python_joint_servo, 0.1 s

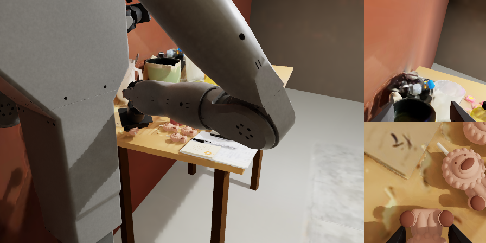R joints -19 -40 79 115 -42 -39 -20, 285 80 20, 30 55 -78, 87 -49 -1, 36. L joints -12 4 -17 -132 5 17 -47, 494 223 392, 87 49 8, 46 -86 20, 48. Camera -379 -664 475, 72 57 -40, 62 -78 1
right.servo_j([-0.326, -0.690, 1.380, 2.015, -0.726, -0.685, -0.351])
right.gripper.move(0.036)
left.servo_j([-0.217, 0.065, -0.294, -2.301, 0.079, 0.299, -0.820])
left.gripper.move(0.048)

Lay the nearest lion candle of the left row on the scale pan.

right.servo_j([-0.343, -0.689, 1.348, 2.065, -0.760, -0.743, -0.366])
right.gripper.move(0.030)
left.gripper.move(0.049)
